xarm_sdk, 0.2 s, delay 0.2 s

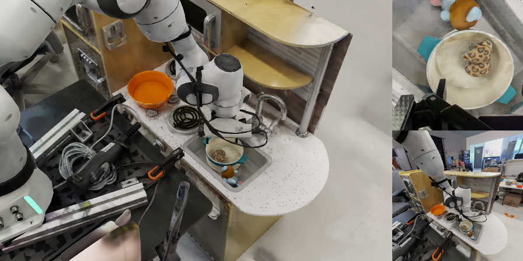R 578 -51 102, 1 2 -100, -77 64 0, 88. Camera 7 -624 1136, 40 49 -77, 78 -63 0
arm.set_servo_cartesian([577.7, -50.9, 102.3, 180.0, 1.1, -129.6])
arm.set_gripper_position(848)

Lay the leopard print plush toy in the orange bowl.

arm.set_servo_cartesian([577.7, -57.8, 101.1, 181.5, 1.1, -128.0])
